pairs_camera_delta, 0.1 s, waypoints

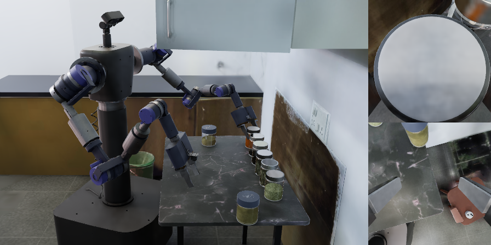R 35 215 1423, 41 89 21, -26 33 -91, 90. L 401 74 2132, 39 90 -18, -77 22 -60, 83. Camera 873, 0 -94 -34

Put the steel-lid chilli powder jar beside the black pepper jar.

R: position x=+1 y=-1 z=+0 rotation rx=-0.3 ry=-0.2 rz=-0.2 | L: position x=+0 y=+0 z=+0 rotation rx=+0.2 ry=+0.1 rz=-0.1 grip=+7
